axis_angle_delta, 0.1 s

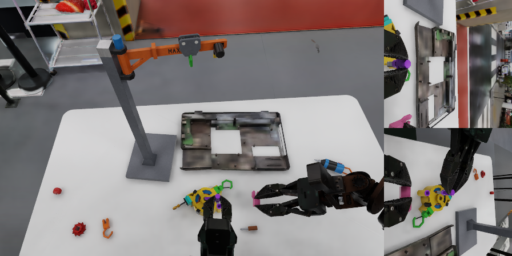R 391 -147 115, 10 81 -57, 99 -13 -1, 18. L 397 -34 118, 90 -6 -43, -6 -100 1, 13. Camera 144 -2 845, 56 5 -82, 1 -100 -5

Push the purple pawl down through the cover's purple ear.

right position: 0.0 0.0 0.0; rotation: 0.14 -0.57 0.81 0.1; gripper: 0.0
left position: 0.1 -0.3 -0.7; rotation: -0.50 -0.64 0.59 0.8; gripper: 0.0
